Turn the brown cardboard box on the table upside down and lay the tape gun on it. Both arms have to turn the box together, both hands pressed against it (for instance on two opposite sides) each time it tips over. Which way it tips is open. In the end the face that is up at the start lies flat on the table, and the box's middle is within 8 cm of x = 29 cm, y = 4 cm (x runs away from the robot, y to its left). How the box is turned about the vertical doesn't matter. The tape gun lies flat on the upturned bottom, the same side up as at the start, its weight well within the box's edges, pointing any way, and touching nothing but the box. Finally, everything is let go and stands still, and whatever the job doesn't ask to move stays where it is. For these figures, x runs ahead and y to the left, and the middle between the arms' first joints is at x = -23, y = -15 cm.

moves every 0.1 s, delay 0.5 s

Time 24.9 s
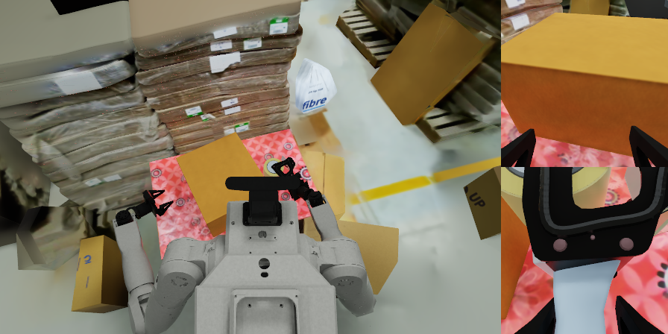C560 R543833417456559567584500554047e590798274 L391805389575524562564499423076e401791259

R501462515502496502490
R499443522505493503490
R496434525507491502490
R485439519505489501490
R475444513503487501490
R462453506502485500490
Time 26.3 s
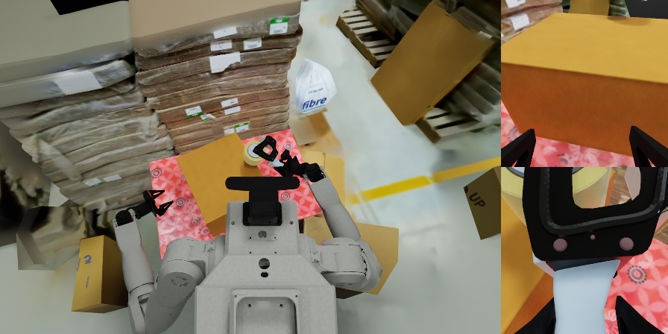C560 R521793425431552551559498581047e601794302 L391805389575524562564499423076e401791259

R472499496499494498490
R473499498499494498490
R472502499498493497490
R465504497497492497490
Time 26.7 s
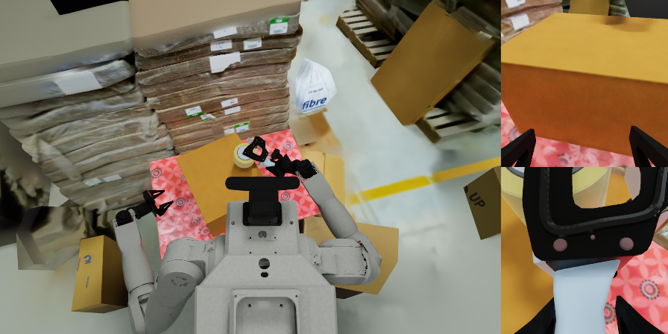C560 R509792424429556543549495587047e601792311 L391805389575524562564499423076e401791259

R472500498498494499490
R472501499498494498490e490496523
R470506499498493496490e489494527
R465506499497492496490
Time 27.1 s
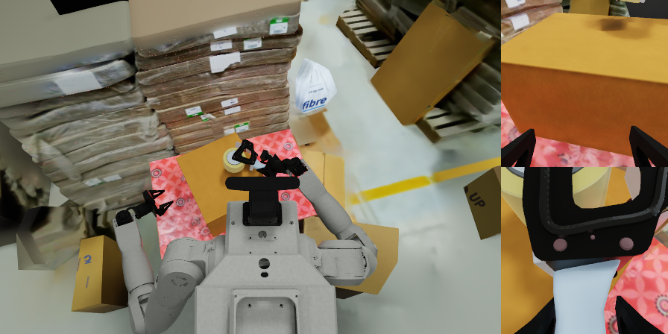C560 R499792421427559535540495591047e599792318 L391805389575524562564499423076e401791259

R473501500498495498490
R475501501498495498490
R476504500497495497490
R477507500497495497490
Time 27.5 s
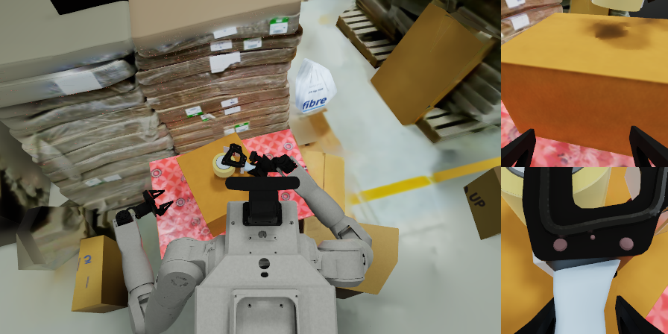C560 R487794419426562525530497595047e595791326 L391805389575524562564499423076e401791259

R478503500498496499490
R483501500498497499490
R491506501
R497508501
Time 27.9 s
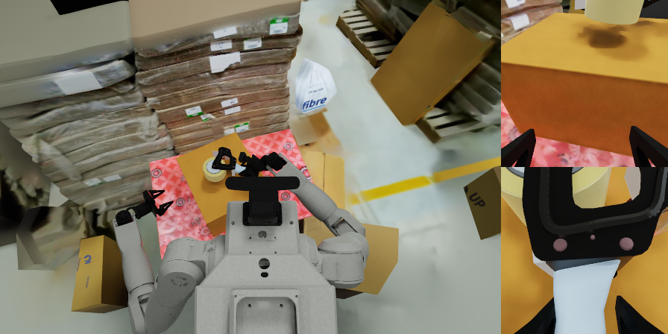C560 R475796418427566515519499598047e590789336 L391805389575524562564499423076e401791259

R500511501
R499512499
R499512498e502500499
R499511498e503500499
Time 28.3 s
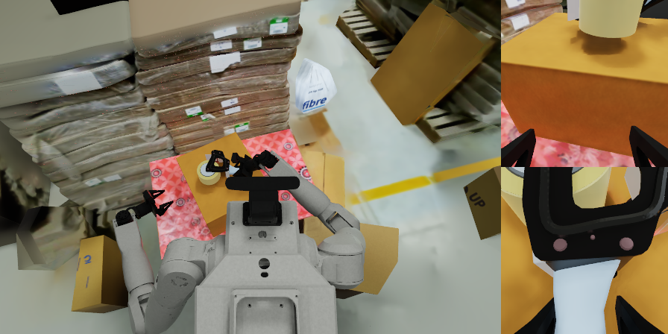C560 R469797418427568511515500599047e586788340 L391805389575524562564499423076e401791259

R500509499
R501505502
R500503501
R500502500
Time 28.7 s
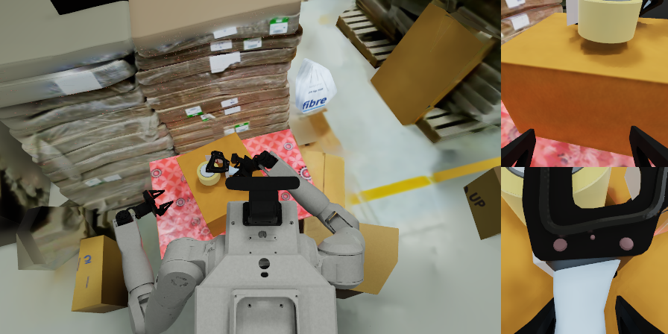C560 R469800418427568511515500599047e586788340 L391805389575524562564499423076e401791259

R500502500
R500502500
hold
hold
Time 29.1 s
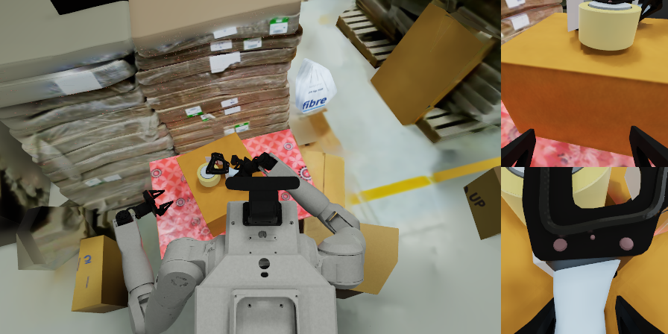C560 R469802417427568510515500599047e586788340 L391805389575524562564499423076e401791259

hold
hold
hold
hold
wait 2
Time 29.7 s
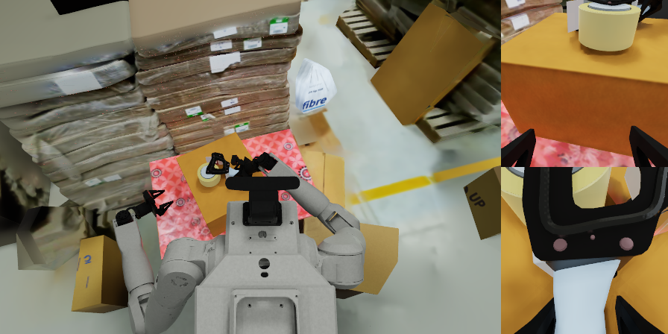C560 R469802417427568510515501599047e586788340 L391805389575524562564499423076e401791259

R500500500500500500532
R500500500500500500532
R500500500500500500529
R503509500500501497510
R504510500
R504508500
R502506499
R507495498
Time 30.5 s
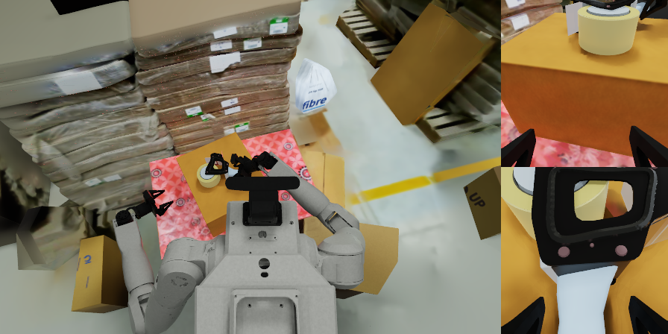C560 R468799418425566510514501599072e586788340 L391805389575524562564499423076e401791259

R512485498
R524468497501500502500
R532456497501500505500
R538452497502501507500
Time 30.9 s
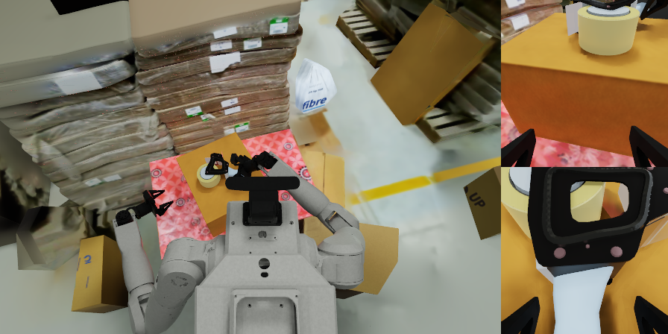C560 R468799418426567511515500599077e586788340 L391805389575524562564499423076e401791259

R537454496501500508500
R531460492501499509500
R527465492501500509500
R515482494501500505500e516495492
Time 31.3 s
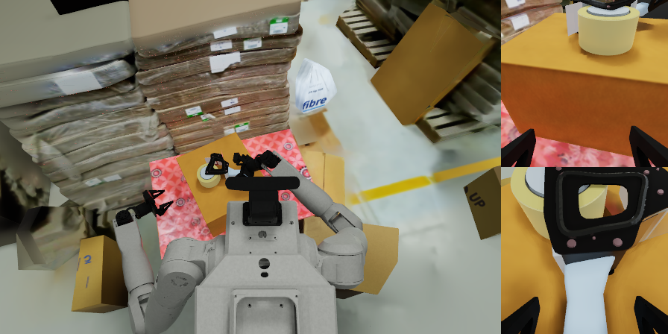C560 R475790416424564511515501599077e591786339 L391805389575524562564499423076e401791259

R504497495e509496498
R500502498
R501498501
R500498501
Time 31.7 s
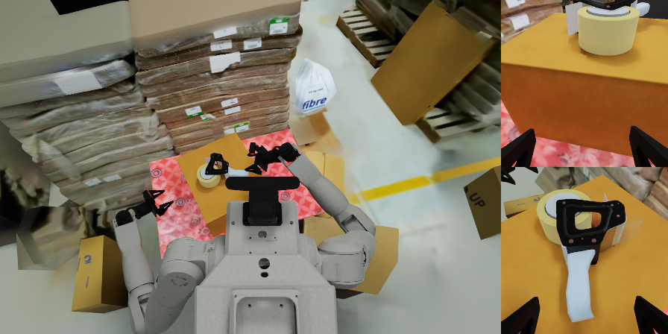C560 R488771416417554514516500599077e600783336 L391805389575524562564499423076e401791259

R500497501
R500498501
hold
hold
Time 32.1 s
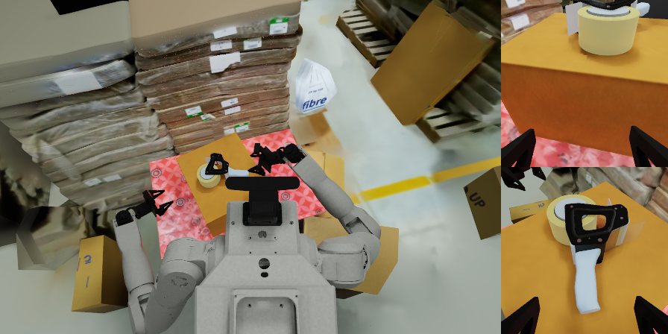C560 R489771414417554512515501599077e603783334 L391805389575524562564499423076e401791259

hold
hold
hold
hold
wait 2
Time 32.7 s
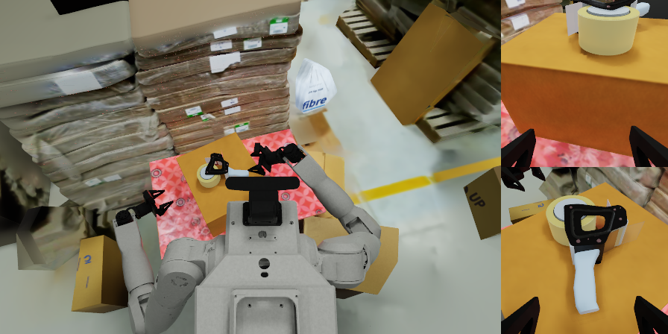C560 R489771414416554512515501599077e603783334 L391805389575524562564499423076e401791259

hold
hold
hold
hold
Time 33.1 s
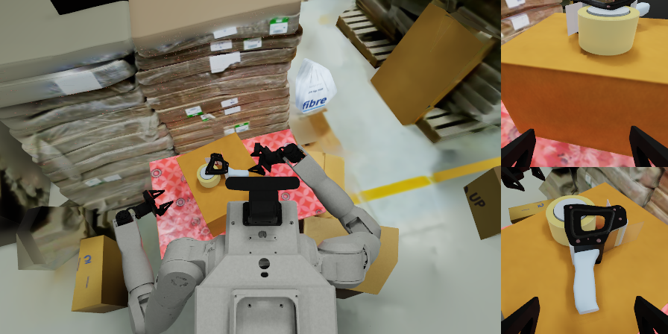C560 R489771414416554512515501599077e603783334 L391805389575524562564499423076e401791259

hold
hold
hold
hold
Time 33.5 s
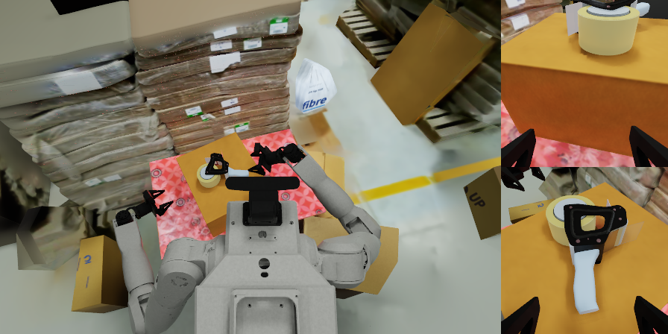C560 R489771414416554512515501599077e603783334 L391805389575524562564499423076e401791259

done
